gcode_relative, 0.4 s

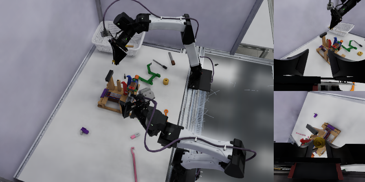R 452 -72 274, 45 71 -54, 50 -70 -50, 40. L 299 177 332, 74 -67 6, -65 -74 -15, 66. Camera 126 621 1074, 16 -55 -82, -96 -28 -1

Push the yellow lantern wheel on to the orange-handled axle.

T1 G91 G1 X-27.8 Y32.3 Z37.8 A5.2 B-4.6 C7.1 S0.0
T2 G91 G1 X-10.6 Y-0.8 Z21.4 A5.1 B-9.2 C-1.0 S66.5
